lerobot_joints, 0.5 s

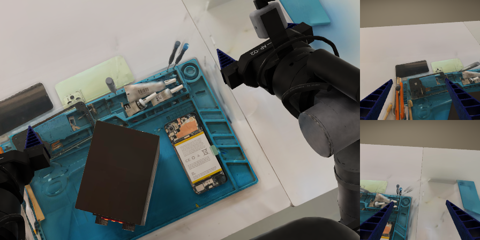R joints -12 -8 -8 -138 -15 90 -92, 436 -226 215, 79 11 -60, 13 -99 -1, 98. L joints -9 9 9 -138 17 86 91, 438 220 215, 80 -14 -58, -13 -99 5, 98. Camera 170 14 993, 22 -10 -97, -40 -91 0
{"right_j1.pos": -12.2, "right_j2.pos": -7.6, "right_j3.pos": -8.0, "right_j4.pos": -138.4, "right_j5.pos": -14.7, "right_j6.pos": 89.9, "right_j7.pos": -91.9, "right_grip.pos": 95, "left_j1.pos": -9.4, "left_j2.pos": 8.7, "left_j3.pos": 9.5, "left_j4.pos": -138.3, "left_j5.pos": 16.7, "left_j6.pos": 85.9, "left_j7.pos": 90.5, "left_grip.pos": 95}

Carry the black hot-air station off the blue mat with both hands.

{"right_j1.pos": -26.3, "right_j2.pos": -14.3, "right_j3.pos": -7.3, "right_j4.pos": -136.3, "right_j5.pos": -26.6, "right_j6.pos": 109.7, "right_j7.pos": -56.9, "right_grip.pos": 87, "left_j1.pos": -23.0, "left_j2.pos": 18.4, "left_j3.pos": 16.8, "left_j4.pos": -134.9, "left_j5.pos": 37.0, "left_j6.pos": 109.8, "left_j7.pos": 58.0, "left_grip.pos": 87}
